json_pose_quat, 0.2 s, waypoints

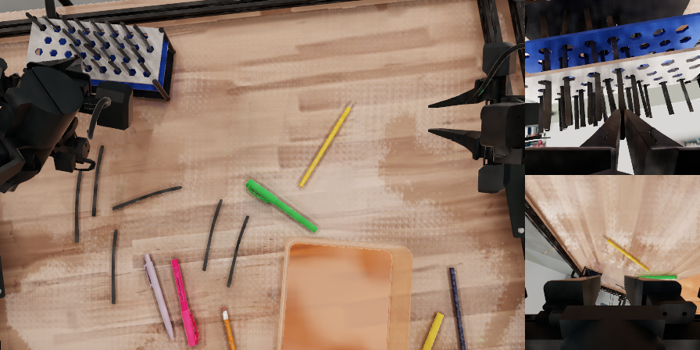R 124 -268 117, 24 75 -61, -94 3 -34, 30. L 254 222 133, 78 -14 -61, 28 95 14, 3. Camera 5 -8 699, 11 -1 -99, -11 -99 0
{"right": {"position": [0.124, -0.268, 0.117], "rotation": [0.404, -0.676, 0.591, 0.172], "gripper": 0.030}, "left": {"position": [0.254, 0.222, 0.133], "rotation": [0.439, 0.160, 0.884, 0.002], "gripper": 0.003}}

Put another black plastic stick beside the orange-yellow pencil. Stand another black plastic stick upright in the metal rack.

{"right": {"rotation": [0.405, -0.676, 0.591, 0.172]}, "left": {"position": [0.253, 0.222, 0.133], "gripper": 0.000}}
